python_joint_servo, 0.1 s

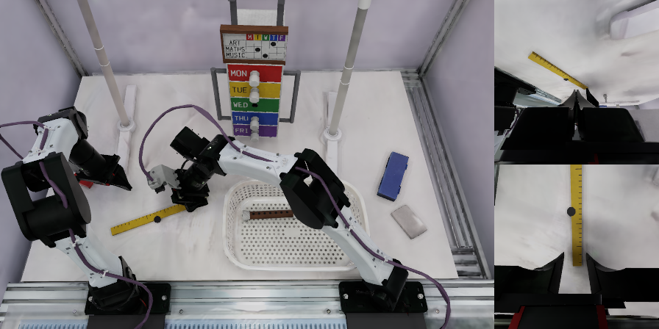R joints 56 138 114 -40 -31 -47, 251 181 36, -23 60 -77, 94 34 -1, 45. L joints 19 100 73 -68 10 -54, 270 338 90, -6 -19 -98, 96 -27 0, 0. Camera -175 0 944, 51 2 -86, 0 -100 -2
right.servo_j([0.979, 2.410, 1.983, -0.696, -0.547, -0.816])
right.gripper.move(0.045)
left.servo_j([0.330, 1.754, 1.267, -1.195, 0.169, -0.950])
left.gripper.move(0.000)

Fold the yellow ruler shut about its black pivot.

right.servo_j([0.978, 2.412, 1.983, -0.677, -0.571, -0.840])
right.gripper.move(0.046)
